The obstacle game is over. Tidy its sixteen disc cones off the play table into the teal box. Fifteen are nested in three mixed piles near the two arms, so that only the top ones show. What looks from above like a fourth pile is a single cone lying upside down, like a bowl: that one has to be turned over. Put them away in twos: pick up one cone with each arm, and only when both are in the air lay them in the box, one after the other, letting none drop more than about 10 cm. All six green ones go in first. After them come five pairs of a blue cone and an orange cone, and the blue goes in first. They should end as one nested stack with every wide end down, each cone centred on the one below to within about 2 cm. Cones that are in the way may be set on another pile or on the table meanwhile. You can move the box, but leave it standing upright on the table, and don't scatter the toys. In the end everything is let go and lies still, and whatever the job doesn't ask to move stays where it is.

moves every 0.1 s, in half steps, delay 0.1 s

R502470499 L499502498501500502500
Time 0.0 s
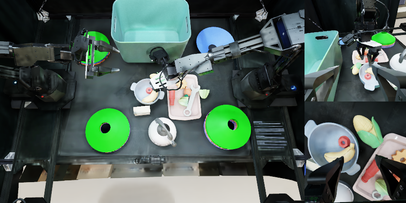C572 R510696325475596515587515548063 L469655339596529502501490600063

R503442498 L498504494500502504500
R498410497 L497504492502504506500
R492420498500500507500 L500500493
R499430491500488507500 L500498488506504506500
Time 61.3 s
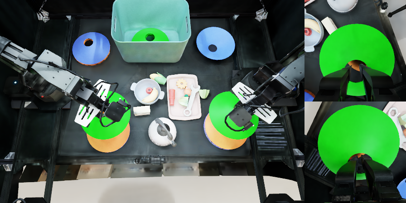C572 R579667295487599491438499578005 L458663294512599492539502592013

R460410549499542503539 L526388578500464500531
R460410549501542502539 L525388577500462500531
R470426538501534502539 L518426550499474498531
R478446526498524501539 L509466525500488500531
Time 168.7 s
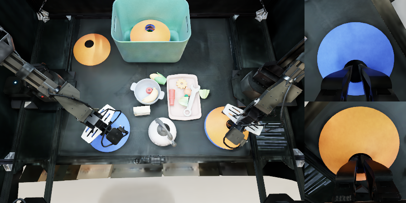C572 R584699287489599487421499561005 L454699282510599490556502583010

R497486499497500502539 L502484499498500497534
R497476499498500504539 L503472498498500497534
R496466498499498503539 L505460497498500497534
R491428501498500501539 L506420506498498497534
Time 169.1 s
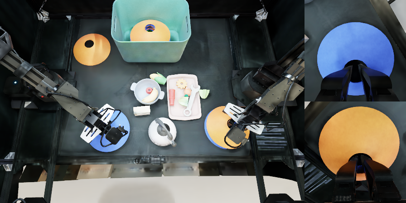C572 R584697288488598487421499561005 L454696282510599490556502583010

R488394503497500502539 L509384511498498497534
R478386521497514502539 L517370534498486497534
R468390532498530501539 L523374559499472498534
R460398545500540500539 L529378576499464498534
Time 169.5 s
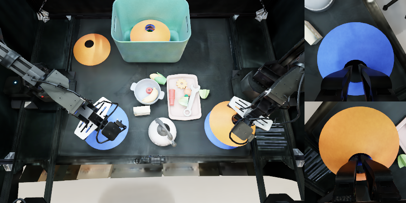C572 R583681290488598487423499564005 L455679284511599491553502585010

R457400551500542500539 L531382582499464498534
R454402555501542502539 L529382583499464498534
R454402555501542502539 L527384584500462500534
R455402557501544502539 L526384583500462500534
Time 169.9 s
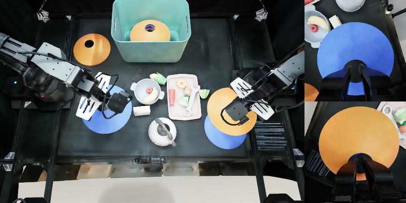C572 R577665298487599492442499582005 L459659298512599493534502594010

R457402558501544502539 L527384584500464500534
R465422546499534503539 L519424556501476497534
R474446533499524503539 L509466530499488498534
R482462521501516502539 L503490508500496500534
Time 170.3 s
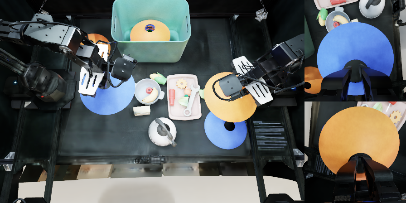C572 R572651306486599495463499593005 L463643310513599495517502599010

R485468517501512502539 L502496503500498500533
R486474516501510502539 L502498503500498500533
R488476515499508503539 L504498502499498498533
R489478512499508503539 L502498503500498500533
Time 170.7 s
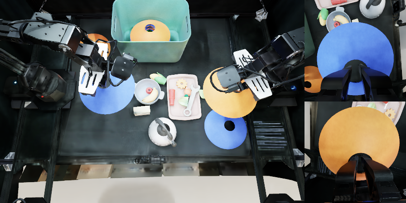C572 R570647308486599497469499595005 L463643310513599496517502599010

R489480512499508503539 L502498503500498500533
R489480512501508502539 L502498503500498500533
R490482511501506502539 L501500502500500500533
R494486506499504503539 L500502500500500500533
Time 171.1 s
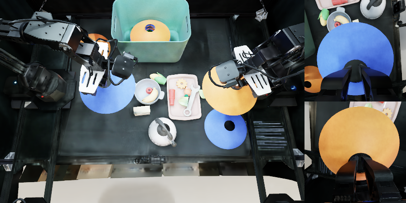C572 R569644309486599497472499596005 L463642311513599496516502599010

R495490503499504503539 L500500500500500500533
R495492503499502503539 L500500500500500500533
R496492505499502503539 L500500500500500500533
R496492505499502503539 L500500500500500500533
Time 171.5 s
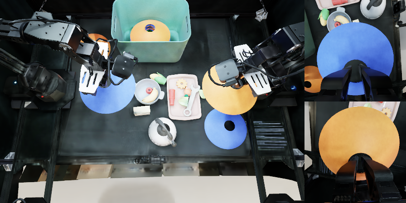C572 R569644310486599498473499596005 L463642311513599496516502599010

R498494504499502503539 L500500500500500500533
R498496501499500503539 L500500500500500500533
R498496501501500502539 L500500500500500500533
R500498500500500500539 L500500500500500500533
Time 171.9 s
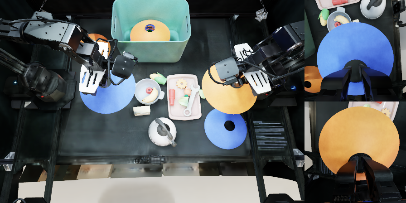C572 R568643310485599498474498597005 L463642311513599496516502599010

R500500500500500500539 L500500500500500500533
R500500500500500500539 L500500500500500500533
R500500500500500500539 L500500500500500500533
R495500508500502500539 L508500528500492500533
R489500516500504500539 L519500556500486500533
R483500522500508500539 L526500578500480500533
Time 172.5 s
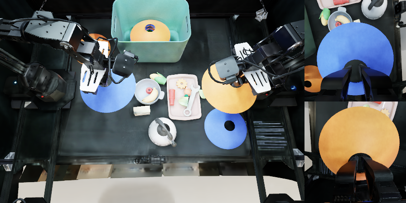C572 R568643311485599498475498597005 L464642313513599496513502599010

R486502516500506500539 L517500553500488500533
R485502514499504498539 L518500550499490498533
R485502517499504498539 L520498558500488500533
R482502523500506500539 L525498577500482500533
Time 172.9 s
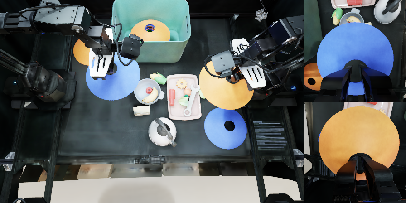C572 R566643314485599498478498598005 L467643324513599497504503600010

R488502515500504500539 L516498551500488500533
R487502513500504500539 L516500551500488500533
R485502517500506500539 L520498558501488497533
R481500522500508500539 L525498577500482500533
